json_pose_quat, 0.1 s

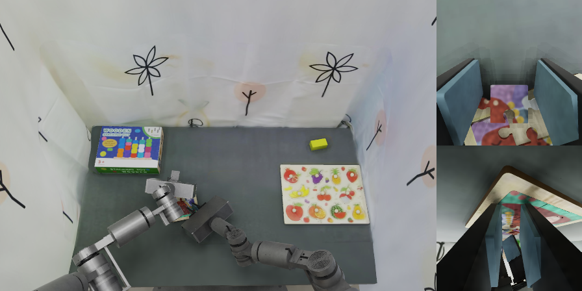R 448 86 24, 52 49 -70, -67 74 1, 13. L 534 145 23, 43 -4 -90, -14 -99 -2, 40. Camera 19 -17 1295, 47 1 -88, -1 -100 -2
{"right": {"position": [0.448, 0.086, 0.024], "rotation": [0.361, -0.330, 0.860, 0.147], "gripper": 0.013}, "left": {"position": [0.534, 0.145, 0.023], "rotation": [0.006, 0.973, -0.072, 0.221], "gripper": 0.040}}

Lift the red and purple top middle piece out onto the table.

{"right": {"gripper": 0.014}, "left": {"position": [0.534, 0.145, 0.021], "rotation": [0.006, 0.973, -0.072, 0.219]}}
